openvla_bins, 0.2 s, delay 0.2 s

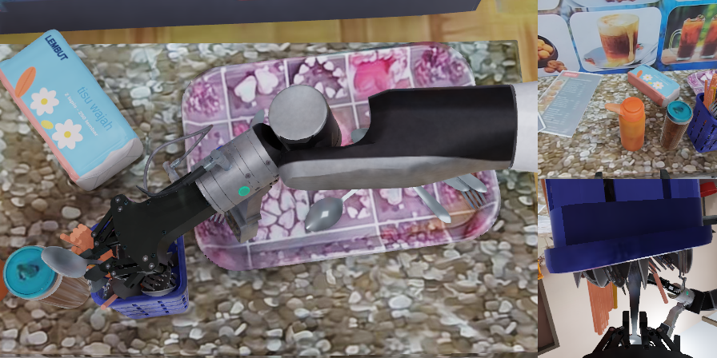R -176 86 719, -83 55 7, 49 79 -38, 12. L -392 242 660, 0 -64 77, 100 2 2, 69. Camera 959, 0 -26 -97

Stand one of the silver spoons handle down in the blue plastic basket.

128 129 130 128 128 128 31 128 128 128 128 128 128 255
